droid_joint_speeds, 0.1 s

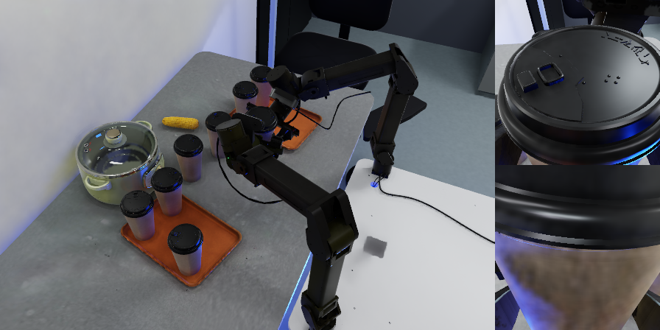R joints 25 86 67 -11 -49 -33, 326 -20 246, 19 92 -33, 98 -16 12, 71. L joints -26 89 78 -17 49 31, 322 -11 285, 15 -93 -32, -99 -12 -11, 78. Camera -51 839 1111, 30 -63 -72, -90 -43 0

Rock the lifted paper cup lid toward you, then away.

[-0.05, 0.16, 0.28, -0.49, -0.22, 0.38, 0.65, 0.07, 0.31, 0.49, -0.62, 0.23, -0.34, 0.57]
